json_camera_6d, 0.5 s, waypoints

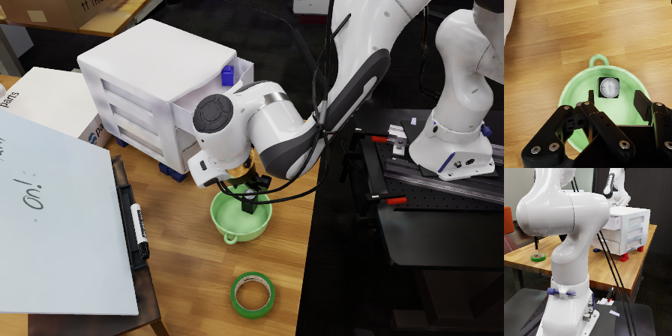R -12 47 871, 15 39 91, 92 29 -27, 55. Camera 789, 0 -67 -74
{"arm": {"position": [-0.012, 0.047, 0.871], "rotation": [0.375, -0.873, 0.314, 0.916, 0.295, -0.273], "gripper": 0.055}}

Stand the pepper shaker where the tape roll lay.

{"arm": {"position": [-0.011, 0.063, 0.893], "rotation": [0.385, -0.862, 0.329, 0.913, 0.302, -0.274], "gripper": 0.056}}
